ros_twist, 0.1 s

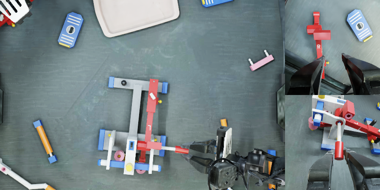R -108 -112 88, 13 87 -47, 97 -3 22, 15. L 251 282 121, 11 -16 -98, -79 -61 1, 30. Camera 3 6 871, 3 -2 -100, 0 -100 2

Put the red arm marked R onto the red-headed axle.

right_twist: {linear: {x: 0.000, y: 0.000, z: 0.000}, angular: {x: 0.00, y: 0.00, z: 0.00}}
right_gripper: {position: 0.000}
left_twist: {linear: {x: 0.034, y: 0.032, z: -0.018}, angular: {x: 0.00, y: -0.02, z: -0.07}}
left_gripper: {position: 0.030}
